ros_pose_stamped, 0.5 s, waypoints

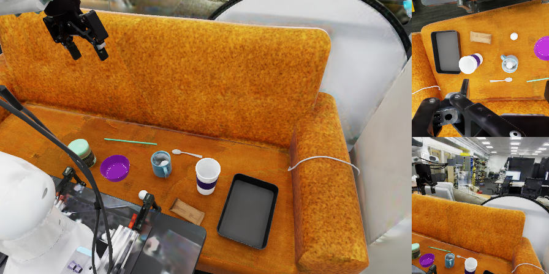R 360 51 644, -9 -27 -96, 9 96 -28, 88. Camera -74 -383 1065, 57 20 -79, 33 -94 0
pose: {position: {x: 0.3602, y: 0.0513, z: 0.6437}, orientation: {x: -0.050, y: -0.988, z: 0.138, w: 0.037}}
gripper: {position: 0.0876}

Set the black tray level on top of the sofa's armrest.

pose: {position: {x: 0.4349, y: -0.0537, z: 0.6422}, orientation: {x: -0.037, y: -0.996, z: 0.087, w: 0.005}}
gripper: {position: 0.0445}
